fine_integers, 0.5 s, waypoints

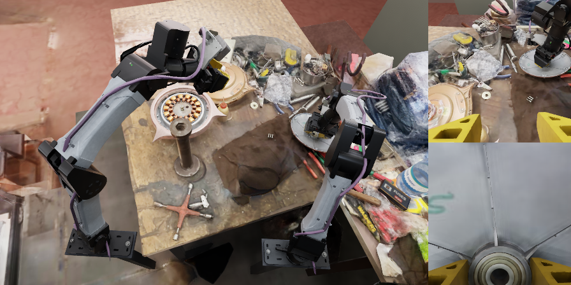R 443 -426 32, 14 8 -99, -27 -95 -12, 41. L 390 -45 382, 47 -76 -45, -86 -51 -4, 39. Camera -112 -40 874, 50 1 -87, 5 -100 2
44334,-42565,3171,-30015,4333,-1931,4110,39039,-4490,38177,20061,-11792,12656,3906

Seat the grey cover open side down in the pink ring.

45002,-41460,11270,-30018,4053,-3842,0,39120,-4567,37983,20122,-11781,12605,3996
